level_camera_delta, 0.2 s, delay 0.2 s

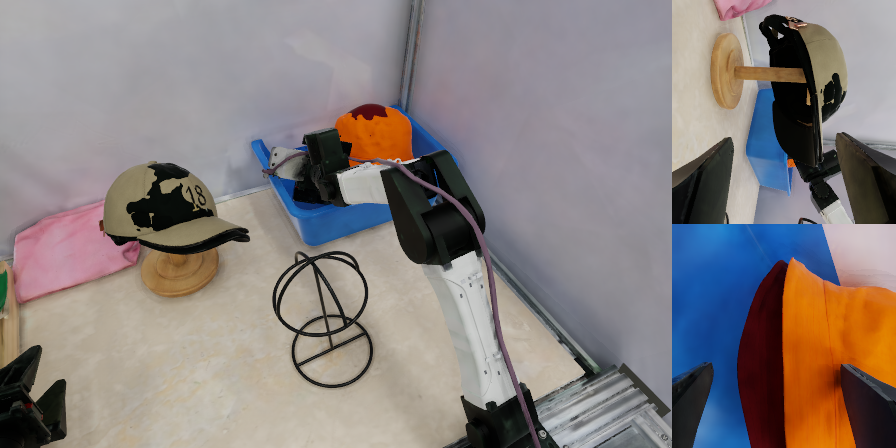R -15 632 822, -21 47 86, 21 -83 51, 88. L -407 573 295, -34 15 93, -5 -99 14, 69. Camera 736, 0 70 71, 100 1 0

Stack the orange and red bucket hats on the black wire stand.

R520474512514482473502 L500500500500500500501
